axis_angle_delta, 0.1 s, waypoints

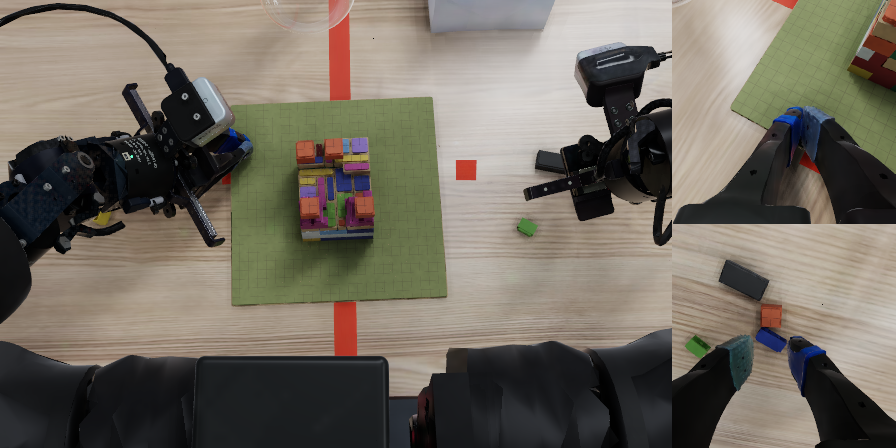R 264 -227 44, 23 5 -97, 22 -98 0, 21. L 315 86 13, 38 -70 -61, -88 -48 -1, 0. Camera -15 -2 849, 29 1 -96, -3 -100 -1

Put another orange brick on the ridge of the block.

right position: 0.3 0.2 0.2; rotation: 0.54 -0.22 0.81 0.9; gripper: 2.0
left position: 0.0 0.0 0.0; rotation: 0.53 0.63 -0.57 0.1
